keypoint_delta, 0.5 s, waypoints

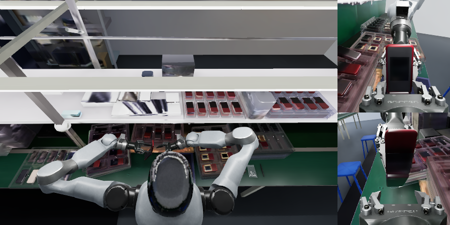R -86 1071 491, -88 46 -10, -5 11 99, 69. L -128 1027 496, 91 41 4, 10 -13 -99, 53. Camera 1282, 0 77 63, 100 0 0

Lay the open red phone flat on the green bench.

R527475507484507555525506543 L474534470500509567475513526
